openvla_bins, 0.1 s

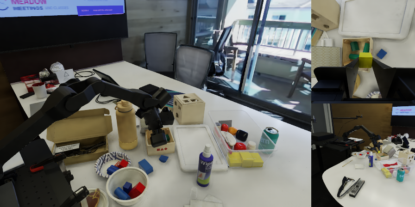R 16 137 857, 26 61 75, 18 73 -66, 27. Camera 638, -1 -89 -46

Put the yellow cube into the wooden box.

127 128 128 128 128 129 63
